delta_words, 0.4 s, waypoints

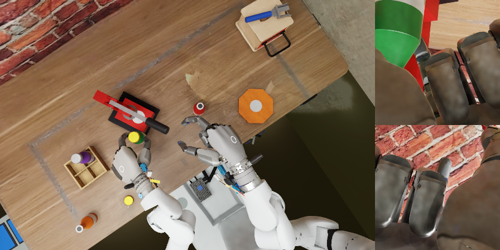R -3 672 26, -82 56 16, -19 -1 -98, 41, tips -69 -136 233, -65 -187 234, -33 -144 134, -12 -146 130, 7 -153 122. L -161 847 18, 11 85 52, -98 -1 22, 41, tips -58 138 219, -58 192 221, -24 149 122, -4 151 119, 16 156 110. Camera 979, 1 100 7, 100 -1 0

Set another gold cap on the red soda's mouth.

R right 78 down 115 near 3 tipaway 3 ccw 13 tipright 24 open 2t500500500i500500500 L left 134 down 12 near 92 tipaway 1 ccw 28 close 13t500500500i500500500
